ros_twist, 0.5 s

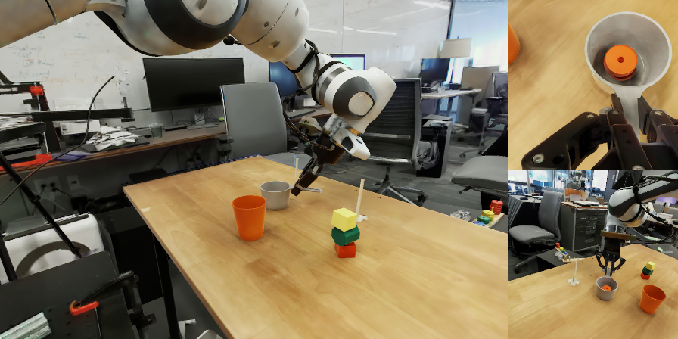R 661 197 54, -40 41 -82, 73 68 -1, 20. Camera 198 -342 337, 50 81 -30, 84 -54 -5

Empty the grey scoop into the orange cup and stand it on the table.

twist: {linear: {x: -0.032, y: -0.021, z: 0.126}, angular: {x: -0.06, y: -0.05, z: -0.08}}
gripper: {position: 0.000}
